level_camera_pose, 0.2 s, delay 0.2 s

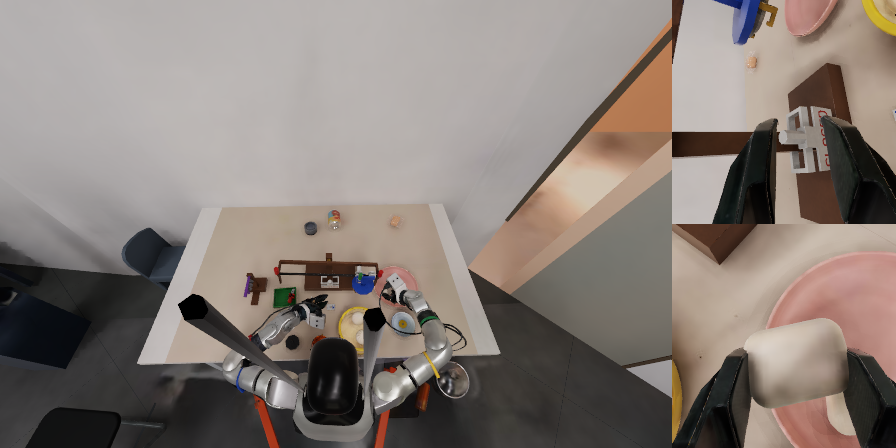R 212 1000 443, -42 75 52, 79 1 62, 45. L -39 921 371, 73 37 57, -8 88 -46, 25. Camera 1077, 0 78 63, 100 0 0
R553750361458575552579501562045 L490730343573537557492588454025

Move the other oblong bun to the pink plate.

R557752374472576559592503539042 L490730343573537557492588454026
